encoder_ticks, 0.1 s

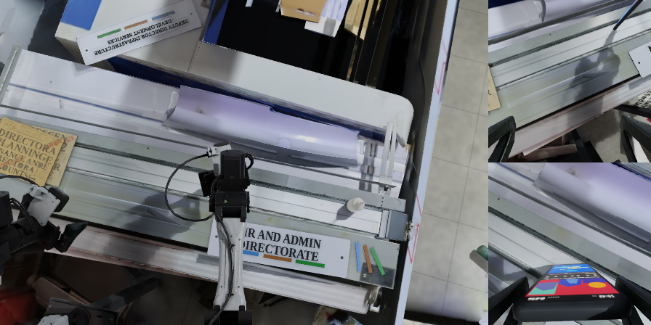R joints 11 119 109 -54 -13 -12, 487 -94 167, 38 31 -87, 47 -88 -11, 80. L joints 13 79 91 -78 22 30, 296 232 291, 45 -29 -85, -39 -92 10, 98. Camera 328 -194 1223, 19 4 -98, 20 -98 0
2176,3398,3283,1439,1897,1911,80,2195,2945,3084,1157,2303,2385,98

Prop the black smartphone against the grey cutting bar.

2178,3351,3292,1396,1757,1780,61,2178,2984,3067,1173,2415,2521,98
